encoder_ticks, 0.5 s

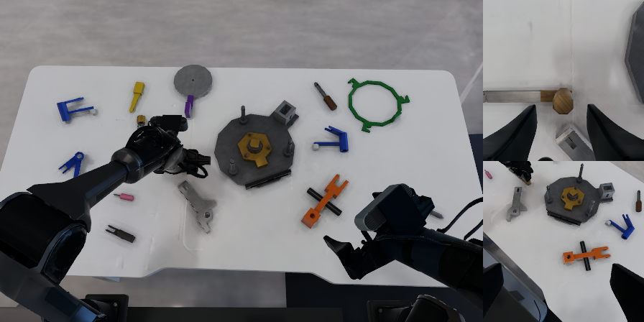R joints 53 45 -54 -10 66 13, 150 -166 286, 48 42 -77, 66 -75 0, 99. L joints -28 103 -60 12 38 -37, 336 164 54, 25 2 -97, 1 -100 -1, 46. Camera 2 1 852, 40 2 -92, 2 -100 -1
2654,2564,1430,1935,2796,2198,99,1730,3224,1369,2190,2478,1631,46

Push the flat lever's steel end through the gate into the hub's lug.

2654,2564,1430,1935,2796,2198,100,1739,3277,1374,2206,2414,1620,46
